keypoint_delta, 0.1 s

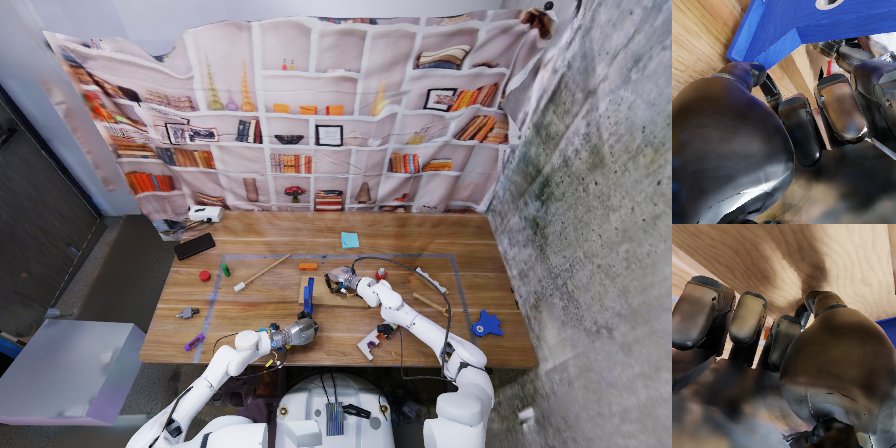R -5 1252 656, -56 82 -12, 26 4 -96, 0, tips 48 -163 229, 47 -168 229, 36 -146 143, 59 -145 137, 72 -151 119. L -88 1250 516, 3 60 80, 97 -21 13, 0, tips -34 172 214, -38 179 217, -21 159 126, 2 160 127, 18 171 111. Camera 1289, 1 78 62, 100 -2 0

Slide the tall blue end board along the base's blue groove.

R499514490501500494501499494t500500500i500500500 L500500508500500499500500499t500500500i500500500
